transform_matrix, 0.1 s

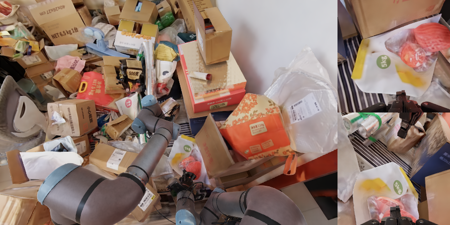R 348 -85 166, 73 -26 -63, 21 -80 57, 0. L 563 -46 187, -30 -26 -92, -87 46 15, 0. Camera 138 41 1095, 56 -11 -82, -23 -97 -2
right matrix: 0.651 0.207 0.731 0.348 0.546 -0.796 -0.260 -0.085 0.528 0.568 -0.631 0.166; gripper: 0.000
left matrix: -0.386 -0.873 -0.297 0.563 -0.847 0.463 -0.262 -0.046 0.366 0.150 -0.918 0.187; gripper: 0.000

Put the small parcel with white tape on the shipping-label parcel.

right matrix: 0.732 0.200 0.651 0.253 0.408 -0.894 -0.184 -0.075 0.546 0.400 -0.736 0.160
left matrix: -0.187 -0.882 -0.432 0.447 -0.924 0.307 -0.229 -0.041 0.335 0.356 -0.872 0.169
